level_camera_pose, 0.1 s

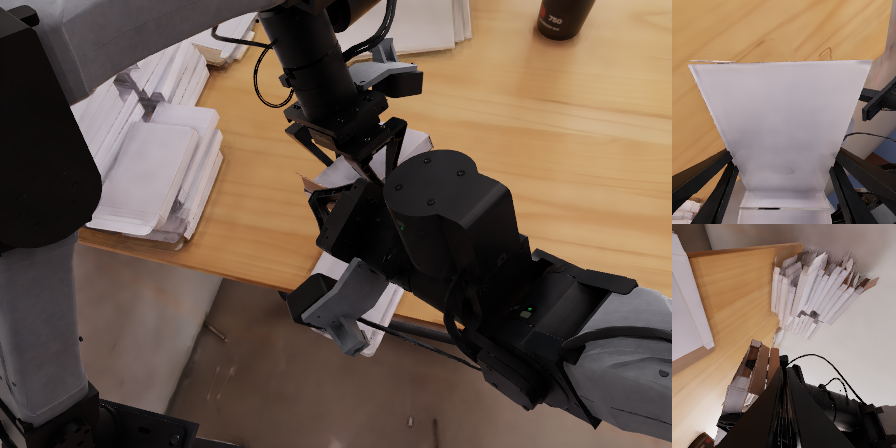R -52 399 232, -66 40 64, -54 -84 -3, 6. L -18 443 298, 27 90 -33, 62 -43 -66, 86. Camera 558, -9 88 46, 100 10 0
R487600308434540564446416497006 L496611324527590467562457434086

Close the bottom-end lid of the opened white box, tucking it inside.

R489604307437543564442419498005 L495611325527590467562457434084
